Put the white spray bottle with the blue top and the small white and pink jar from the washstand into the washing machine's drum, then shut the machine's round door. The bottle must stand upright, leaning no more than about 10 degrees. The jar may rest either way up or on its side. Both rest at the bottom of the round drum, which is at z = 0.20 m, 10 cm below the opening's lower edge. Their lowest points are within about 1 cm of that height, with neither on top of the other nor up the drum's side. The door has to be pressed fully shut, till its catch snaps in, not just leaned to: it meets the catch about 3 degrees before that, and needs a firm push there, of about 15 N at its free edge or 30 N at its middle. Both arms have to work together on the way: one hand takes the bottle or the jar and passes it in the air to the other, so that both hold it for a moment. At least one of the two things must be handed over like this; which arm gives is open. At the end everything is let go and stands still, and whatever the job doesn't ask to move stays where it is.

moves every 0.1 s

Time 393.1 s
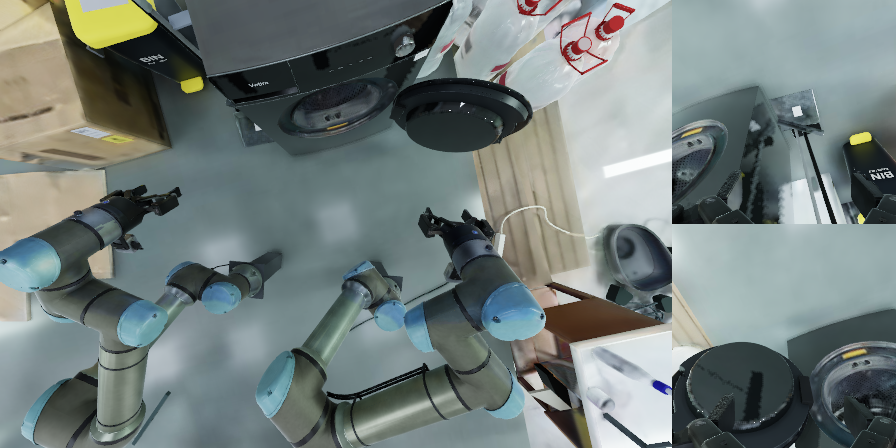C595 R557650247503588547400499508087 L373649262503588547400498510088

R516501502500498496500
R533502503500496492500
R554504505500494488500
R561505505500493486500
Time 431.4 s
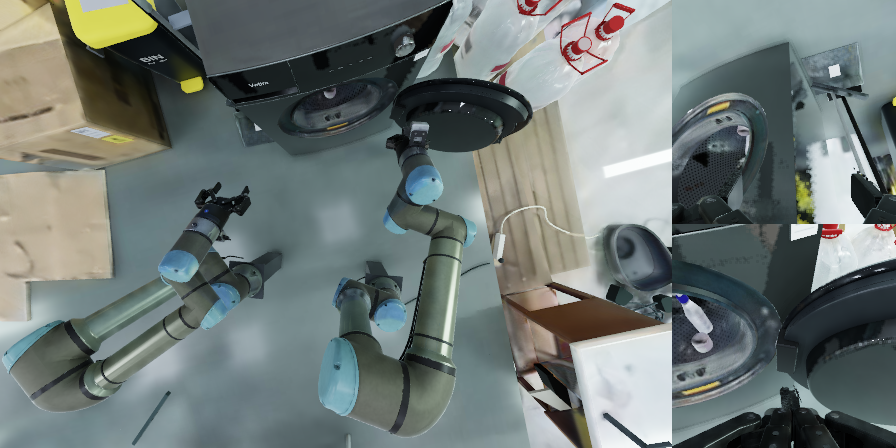C595 R543690308504580561600500493000 L405684268512571570401500516087

R572464509494506499500
R573468512494506499500
R573468512494505500500
R574469512494506500500
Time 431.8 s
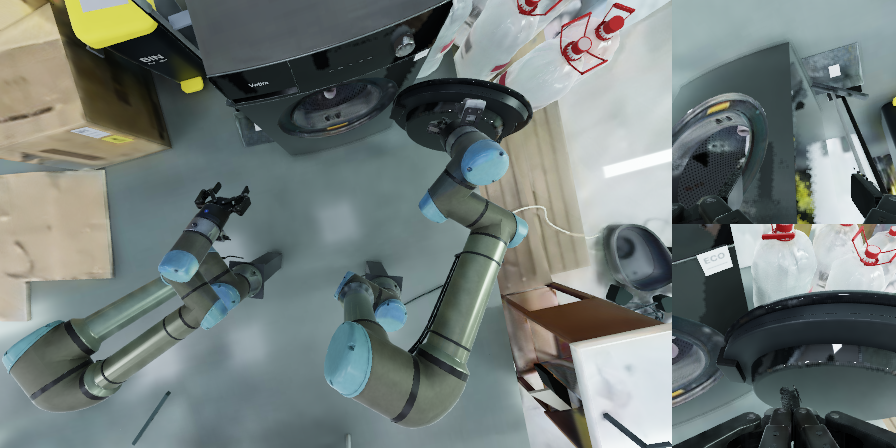C595 R570678312509584554599499486000 L405684268512571570401500516087

R573469512494506500500
R571472519493506500500
R568474525493505500500
R557483540492503501500
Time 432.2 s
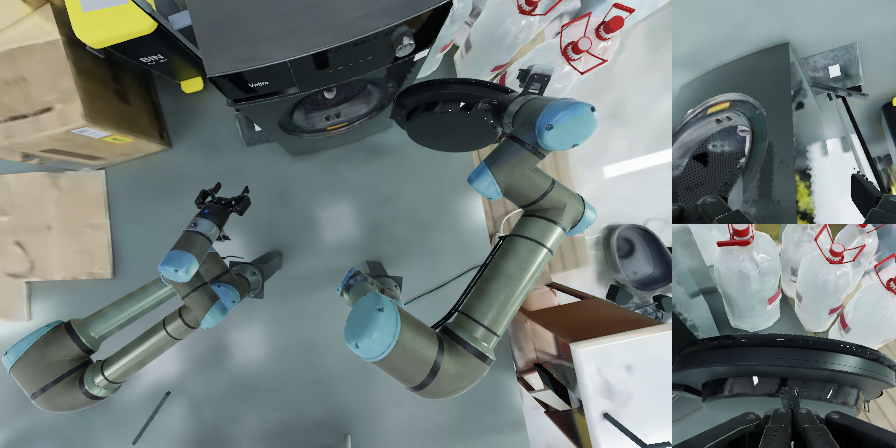C595 R595667320512588546598497480000 L405684268512571570401500516087

R547490550492502501500
R533498560493501502500
R525503563493501502500
R518514559492500503500
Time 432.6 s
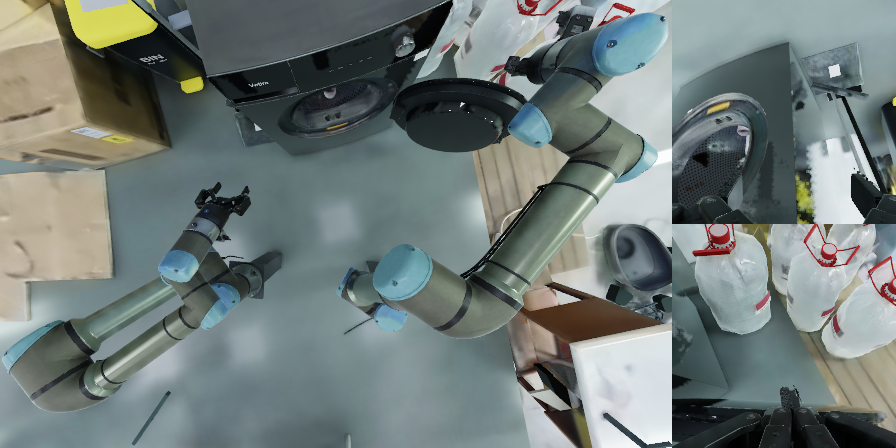C595 R607666341511592538598498478000 L405684268512571570401500516087

R516522556490500503500
R509539534489500503500
R504550516489500503500
R499555494489500503500
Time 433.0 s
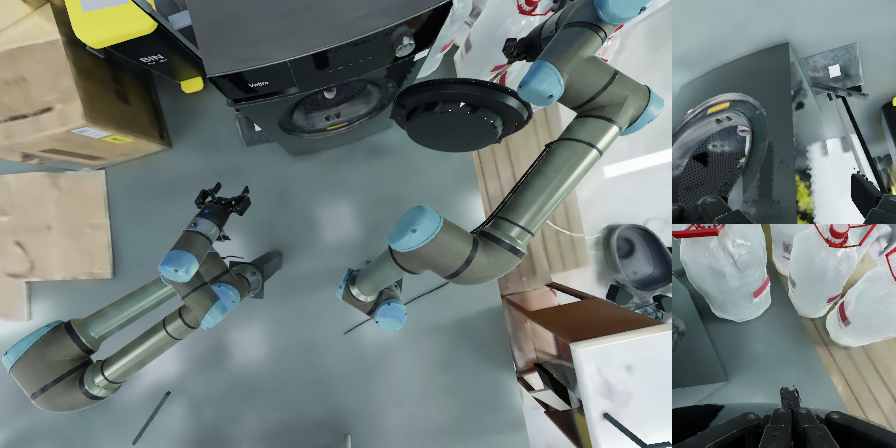C595 R611680352507597525598498479000 L405684268512571570401500516087

R497548487490500503500
R494530474492499503500
R492516467494499503500
R491501457495497503500
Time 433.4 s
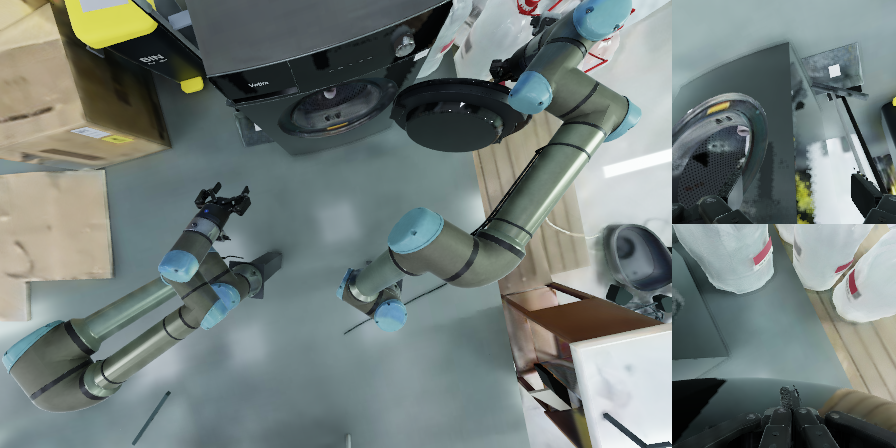C595 R608690343503599516598500480000 L405684268512571570401500516087

R490499452495496504500
R485499443493494506500
R481500439493494507500
R473500437492493508500
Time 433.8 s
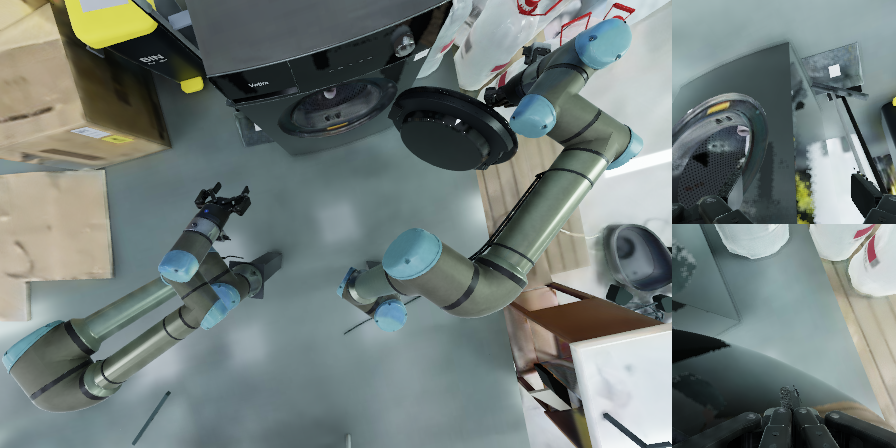C595 R603690323495600507599506487000 L405684268512571570401500516087

R468500437493493509500
R461499442494493509500
R457499444496493509500
R451499450501494510500
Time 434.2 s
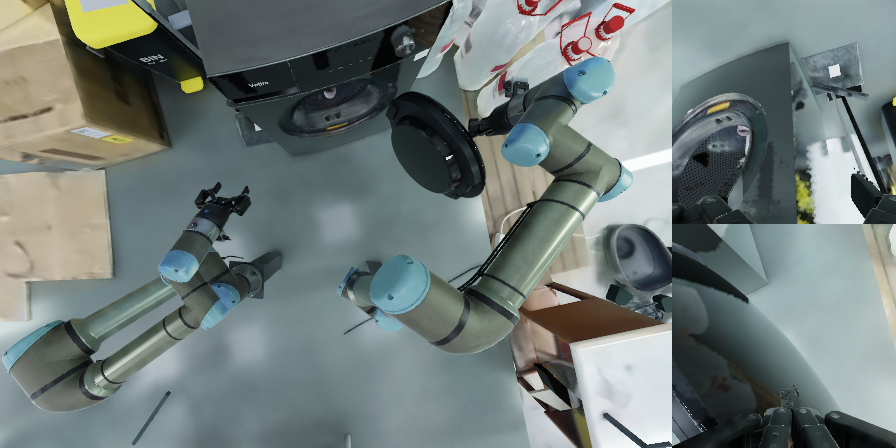C595 R588690302483599500598517495000 L405684268512571570401500516087

R447500452504494511500
R444500457507495512500
R443500459507494511500
R441502462507495511500
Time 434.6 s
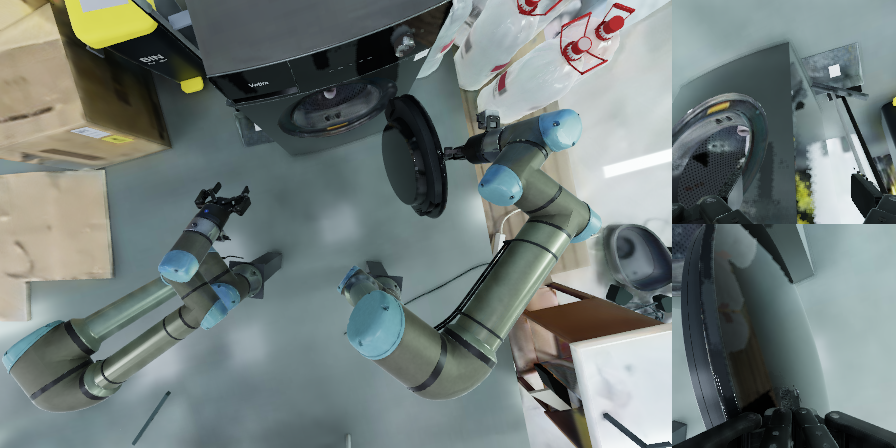C595 R568690286469595505595531504000 L405684268512571570401500516087

R440505464507495510500
R439509469508496509500
R437510472509496507500
R435513478510497505500
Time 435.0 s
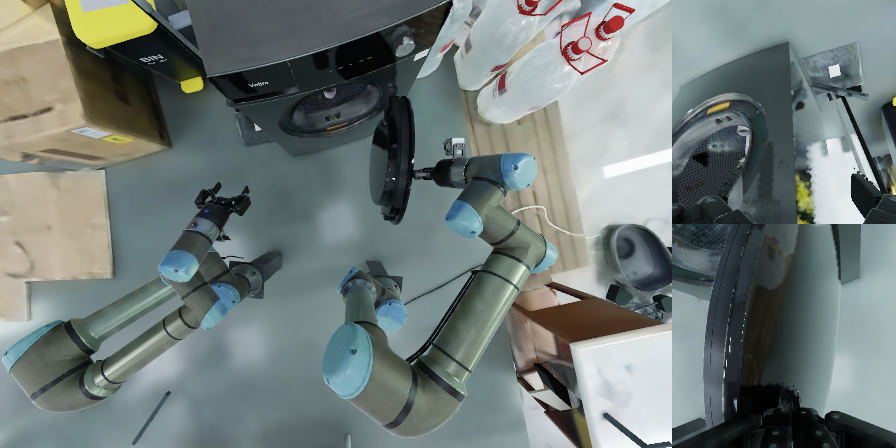C595 R545693275459590513591540512000 L405684268512571570401500516087

R434514482511497503500
R432515489513498501500
R431515493513498500500
R431515500513498500500
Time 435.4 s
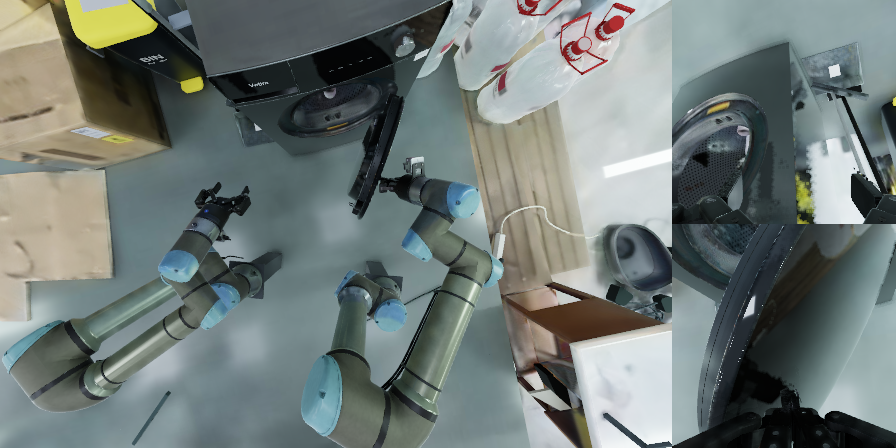C595 R521698271457586526590538521000 L405684268512571570401500516087

R431515503513498500500
R432514510513499499500
R432514513513499499500
R434515519513499498500
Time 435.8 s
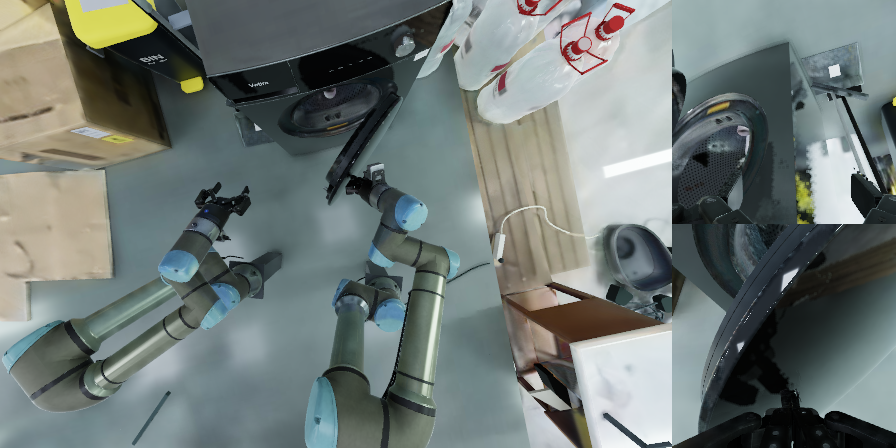C595 R496703275457581539590533529000 L405684268512571570401500516087

R436515522512499498500
R438515527512500495500
R439514531512500494500
R443513536512500492500
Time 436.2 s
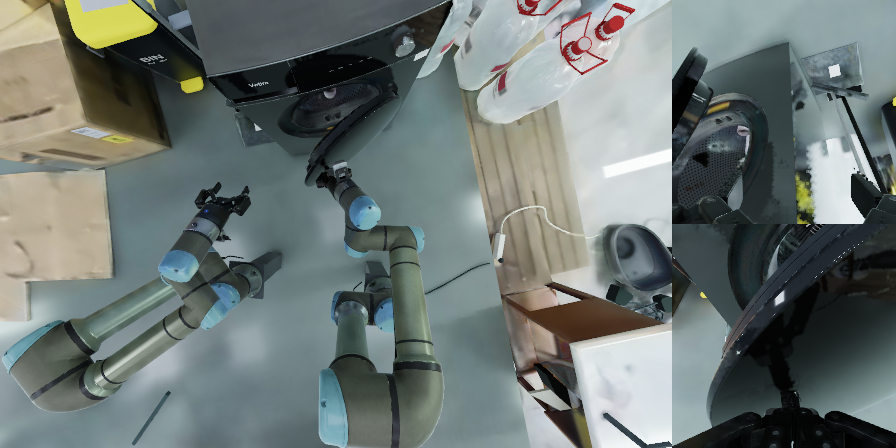C595 R474708285462577552591522534000 L405684268512571570401500516087

R447512539512501493500
R456509540510501493500
R462508538510501494500
R471505534508500494500
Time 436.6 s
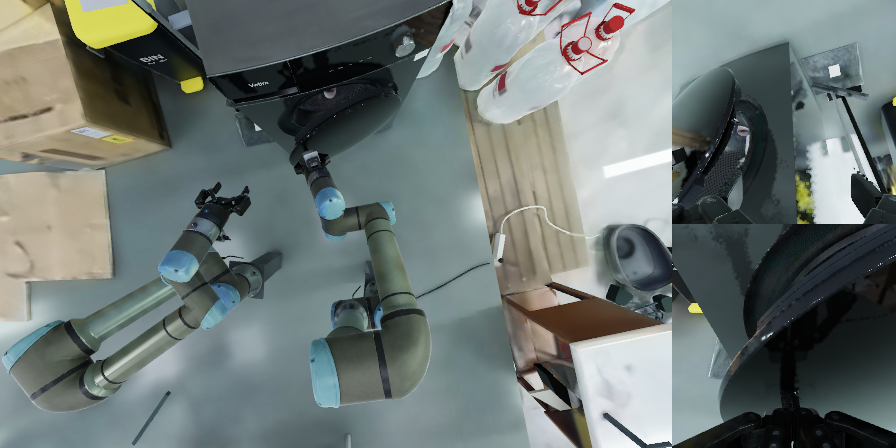C595 R458712299469572562593510535000 L405684268512571570401500516087

R475505529507501495500
R482503522505501496500
R485503517504501497500
R493502509
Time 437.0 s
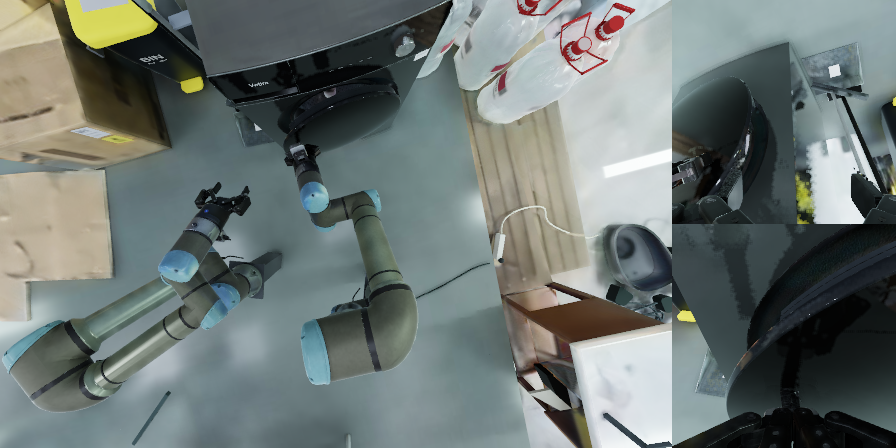C595 R451713307473569567594503535000 L405684268512571570401500516087

R497501504
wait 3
R500501501
R499500503
R499500504
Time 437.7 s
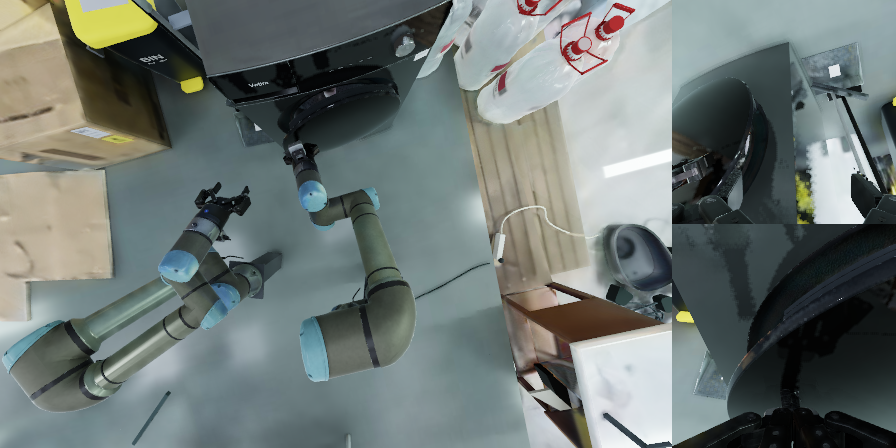C595 R451713308473569567594503535000 L405684268512571570401500516087

R499500504
R499501503
R499501503
R499500503
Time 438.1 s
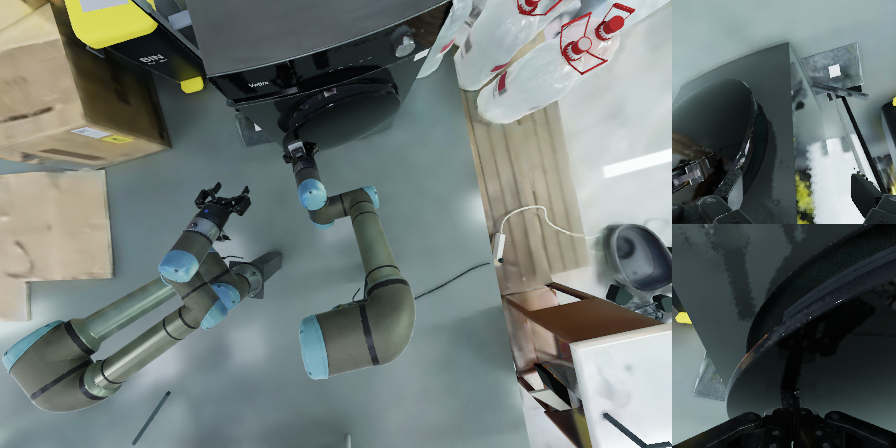C595 R450713309473569567594503535000 L405684268512571570401500516087

R499500503
R499500503
R499501503
R499501503
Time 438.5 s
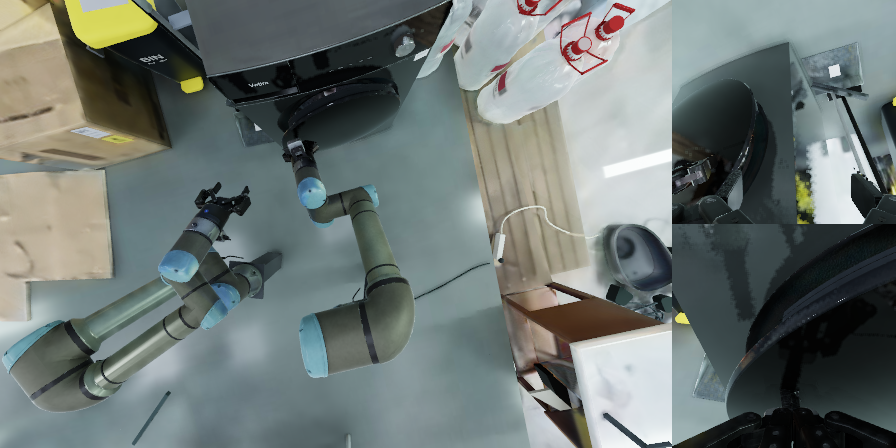C595 R450713310473569567594503535000 L405684268512571570401500516087

R499501503
R499500503
R499500502
R499500502
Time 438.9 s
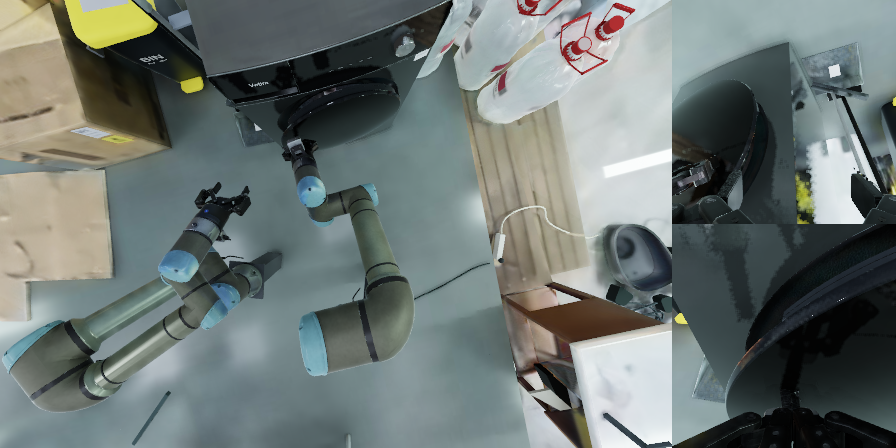C595 R450713311473569567594503535000 L405684268512571570401500516087

R499500503
R499500503
R499500504
R499500503
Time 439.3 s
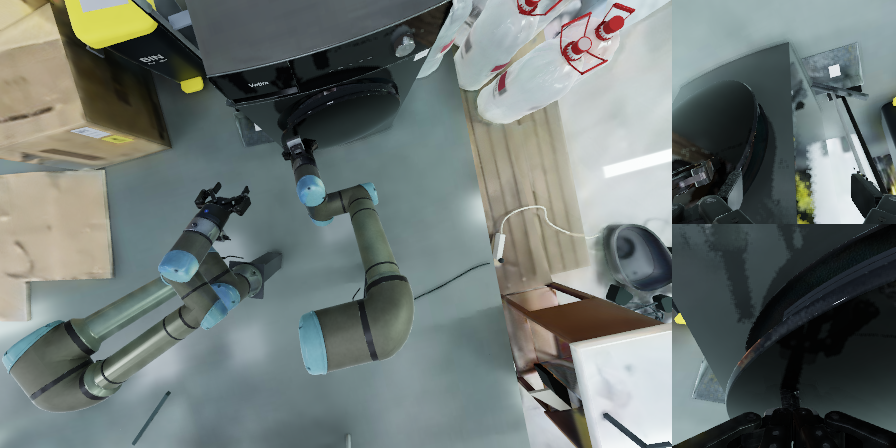C595 R449713311473569567594503535000 L405684268512571570401500516087

R499500504
R499500504
R499500504
R500500503
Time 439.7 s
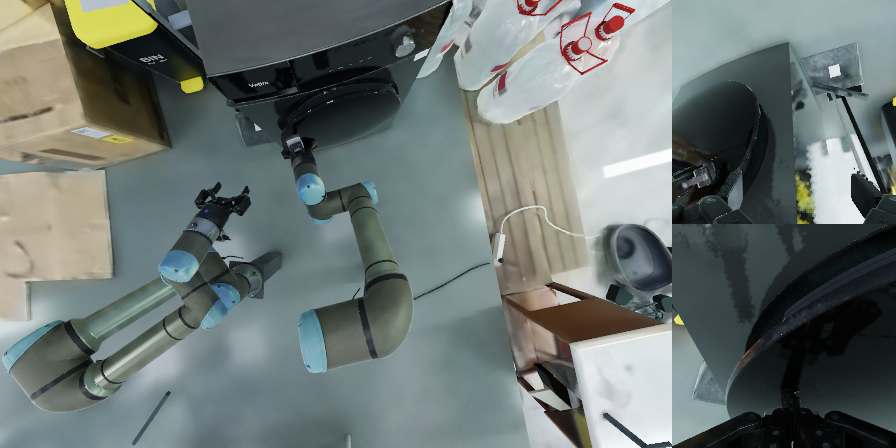C595 R449713312473569567594503535000 L405684268512571570401500516087

R500500503
R500500503
R499500504
R500500504
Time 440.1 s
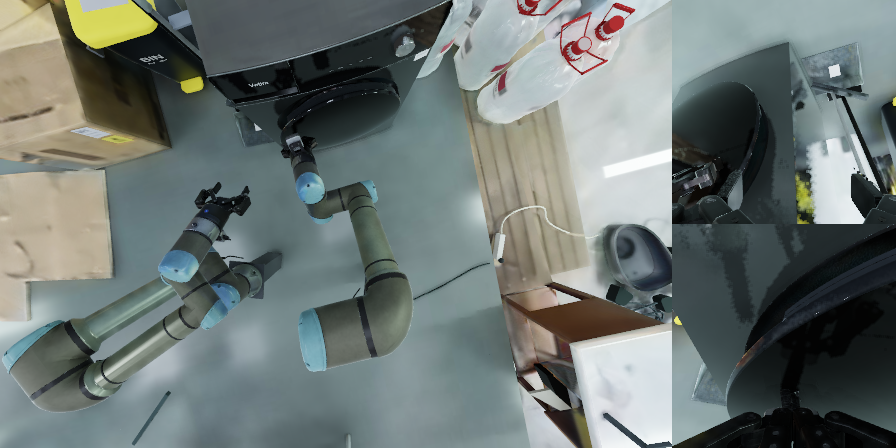C595 R449713313473569567594503535000 L405684268512571570401500516087

R500500503
R500501502
hold
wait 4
R503495488
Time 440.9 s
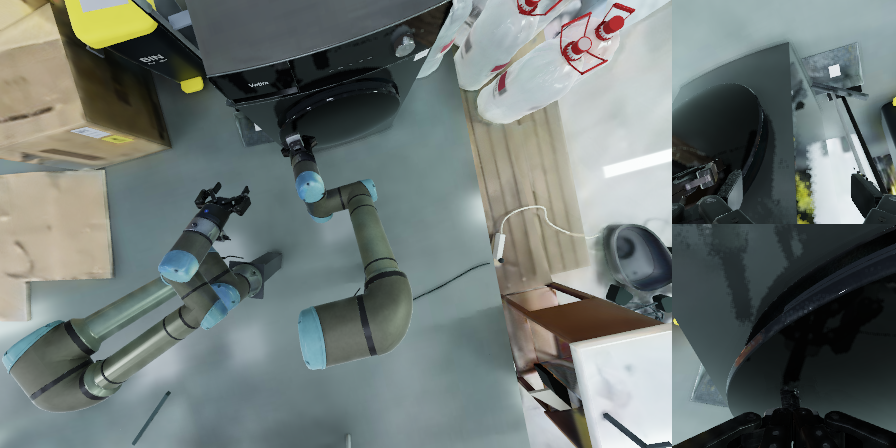C595 R449713314473569567594503535000 L405684268512571570401500516087

R507489476
R511482460500500500540
R513478454500500500540
R514478451500500500540
